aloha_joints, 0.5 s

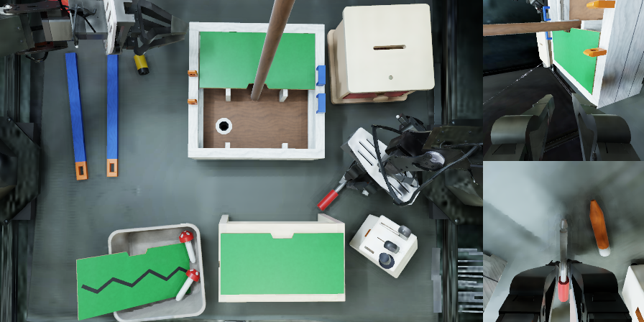R joints -11 -12 62 35 29 96, -19 -222 23, -23 27 -94, -71 -70 -3, 7. L joints 44 -3 46 -119 33 52, 215 85 162, 19 -91 -38, 3 39 -92, 21. Camera -2 3 701, 3 -3 -100, 0 -100 3
[0.761, -0.061, 0.810, -2.076, 0.570, 0.915, 0.33, -0.198, -0.207, 1.086, 0.603, 0.506, 1.673, 0.11]

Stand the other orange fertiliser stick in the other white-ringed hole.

[0.761, -0.061, 0.810, -2.076, 0.570, 0.915, 0.34, -0.204, -0.164, 1.080, 0.607, 0.504, 1.651, 0.00]
